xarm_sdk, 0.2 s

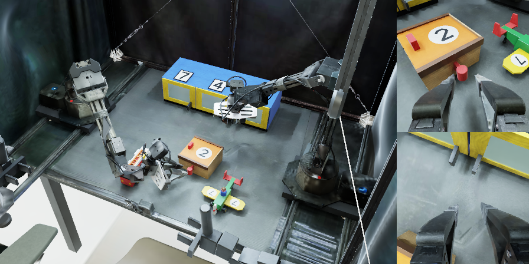R 115 -124 89, 43 24 -87, 39 -92 -6, 28. L -149 -46 53, 70 -61 -38, -66 -75 0, 27. Camera -963 -468 1076, 67 30 -68, 41 -91 0
right.set_servo_cartesian([114.9, -124.4, 88.6, -176.1, -29.2, 20.9])
right.set_gripper_position(355)
left.set_servo_cartesian([-149.4, -46.4, 52.7, -179.4, -68.0, -41.7])
left.set_gripper_position(336)

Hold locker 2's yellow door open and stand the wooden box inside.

right.set_servo_cartesian([134.2, -116.0, 88.8, -177.9, -28.4, 10.4])
right.set_gripper_position(354)
left.set_servo_cartesian([-143.3, -48.2, 53.7, -179.0, -68.7, -41.6])
left.set_gripper_position(330)
